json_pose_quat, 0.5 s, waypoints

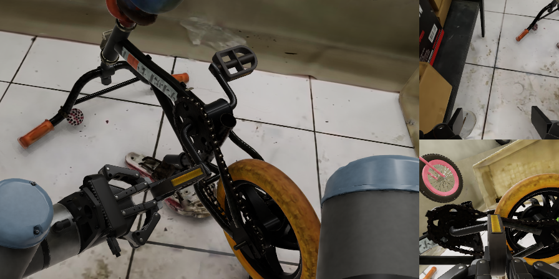R 463 -75 265, 53 -82 -23, -81 -41 -41, 20. L 381 382 424, 48 -3 -88, -3 -100 1, 87. Camera 4 -4 907, 65 -19 -74, -13 -98 14
{"right": {"position": [0.463, -0.075, 0.265], "rotation": [0.173, 0.589, -0.516, 0.598], "gripper": 0.020}, "left": {"position": [0.381, 0.382, 0.424], "rotation": [0.010, 0.969, -0.014, 0.248], "gripper": 0.087}}

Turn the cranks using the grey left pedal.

{"right": {"position": [0.463, -0.077, 0.270], "rotation": [0.172, 0.588, -0.517, 0.598], "gripper": 0.000}}
